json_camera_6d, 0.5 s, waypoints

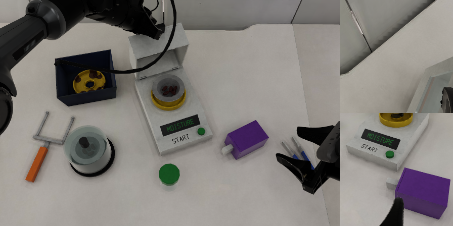R 240 65 618, -64 -27 72, 67 -65 36, 68. L -42 -197 686, 45 -7 89, 73 60 -33, 0. Camera 713, 0 -49 -87
{"right": {"position": [0.240, 0.065, 0.618], "rotation": [-0.372, -0.715, -0.592, 0.675, -0.646, 0.357], "gripper": 0.068}, "left": {"position": [-0.042, -0.197, 0.686], "rotation": [0.512, -0.797, -0.320, 0.730, 0.600, -0.327], "gripper": 0.000}}

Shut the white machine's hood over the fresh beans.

{"right": {"position": [0.240, 0.065, 0.618], "rotation": [-0.372, -0.715, -0.592, 0.674, -0.646, 0.357], "gripper": 0.068}, "left": {"position": [-0.015, -0.136, 0.661], "rotation": [0.562, -0.798, -0.217, 0.723, 0.601, -0.341], "gripper": 0.000}}
